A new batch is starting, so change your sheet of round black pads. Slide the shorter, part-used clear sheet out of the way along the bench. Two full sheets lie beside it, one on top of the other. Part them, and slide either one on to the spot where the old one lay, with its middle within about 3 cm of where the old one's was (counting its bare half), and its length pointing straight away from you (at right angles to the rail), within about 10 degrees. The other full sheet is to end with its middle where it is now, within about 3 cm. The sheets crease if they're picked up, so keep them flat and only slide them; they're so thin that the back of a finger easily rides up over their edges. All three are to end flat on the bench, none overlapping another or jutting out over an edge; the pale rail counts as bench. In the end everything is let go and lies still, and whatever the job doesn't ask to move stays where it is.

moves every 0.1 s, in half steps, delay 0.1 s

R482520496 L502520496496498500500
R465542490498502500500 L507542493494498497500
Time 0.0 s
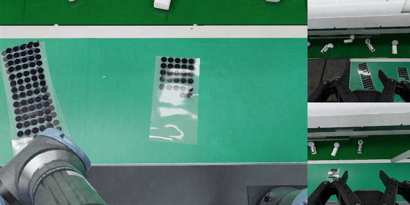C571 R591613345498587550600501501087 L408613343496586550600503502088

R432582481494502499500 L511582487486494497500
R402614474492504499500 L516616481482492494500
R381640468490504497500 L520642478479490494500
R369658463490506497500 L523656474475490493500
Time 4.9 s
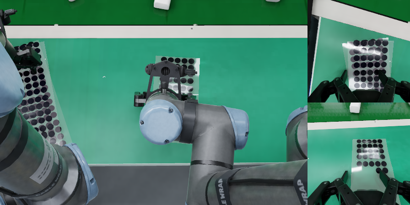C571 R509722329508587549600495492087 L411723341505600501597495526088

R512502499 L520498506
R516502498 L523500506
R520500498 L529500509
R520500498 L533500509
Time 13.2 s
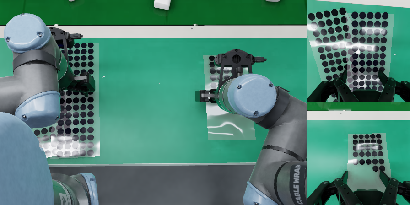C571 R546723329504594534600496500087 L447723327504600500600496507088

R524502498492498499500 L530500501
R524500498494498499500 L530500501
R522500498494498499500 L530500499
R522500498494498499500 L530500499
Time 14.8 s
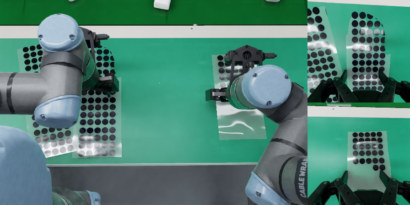C571 R552723329504595530600495501087 L461723328504600500600496504088

L506500499
hold
hold
hold
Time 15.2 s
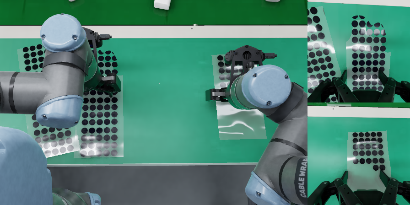C571 R552723329504595530600495501087 L462723328504600500600496504088

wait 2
R500496500
R500492500 L502502500
R496474500
R494458499 L504502500
R508446499496500502500 L508502501
R524440498 L510502501
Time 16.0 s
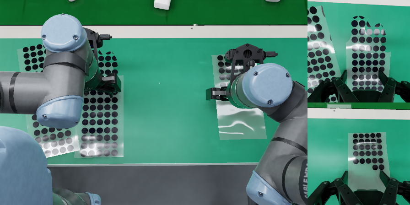C571 R552720329504595529600495501087 L462723328504600500600496504088

R552422499490498503500 L514502501
R578406500488500503500 L514500501
R597390500483500504500 L520500502
R608380501483500504500 L526500501500502500500
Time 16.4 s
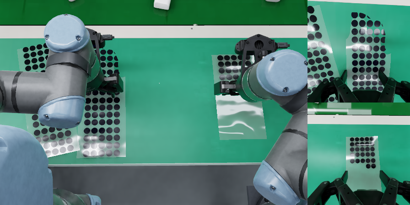C571 R557712329503596526600496502087 L464723328504600500600496504088

R615376499481500504500 L530500501
R617374498481500504500 L532500501
R603388498483500504500 L534500501
R591402497485500505500 L534500501
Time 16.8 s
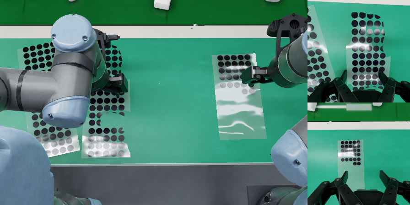C571 R572696329501598518600498502087 L467723328504600500600496504088

R562430498492500503500 L534500501
R540456498494500503500 L534500501
R522474498 L534500501
R510488499 L534500501
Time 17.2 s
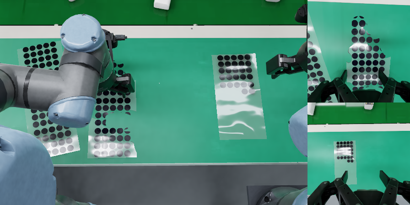C571 R578688329500599514600500502087 L471723328504600500600496503088

R506494499 L534500501
R502496500 L534500501
R502498500 L534500501
L536500502500502500500
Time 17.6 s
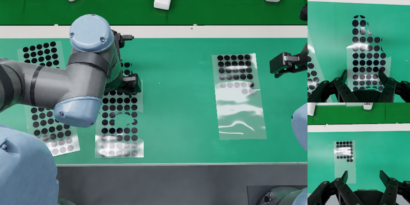C571 R579687329500599514600500502087 L475723328504600500600496503088

L536500502
L536500502
L534500499
L534500499
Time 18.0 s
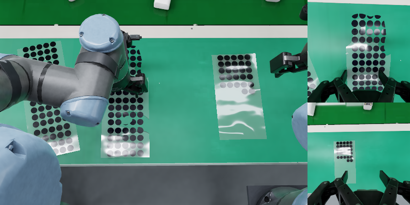C571 R579687329499599514600500502087 L479723328504600500600496503088

L534500499
L534500499
L530500499
L526500501
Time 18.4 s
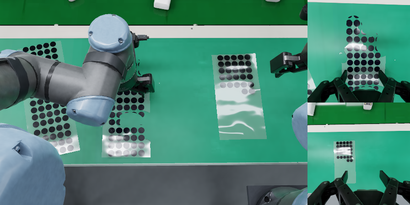C571 R579687329500599514600500502087 L484723328504600500600496503088

L518500500
L512500501
L508502501
L504502500
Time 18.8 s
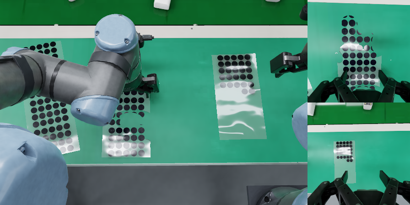C571 R580687329500599514600500502087 L486723328504600500600496503088

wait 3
L500494500
L498486500
L488484499
L478482498
L462488498
